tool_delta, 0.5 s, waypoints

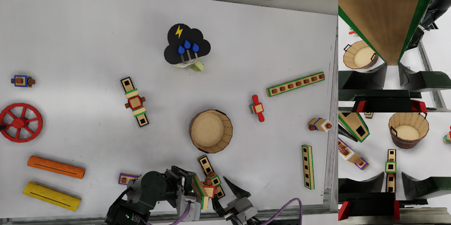R 275 665 -278, -42 43 80, 88 -1 47, 56. L 168 599 -233, 96 26 -9, -10 1 -99, 31. Camera 702, 16 98 -6, 99 -16 0

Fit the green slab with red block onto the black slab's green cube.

R503498501501501500496 L500500500500500500489
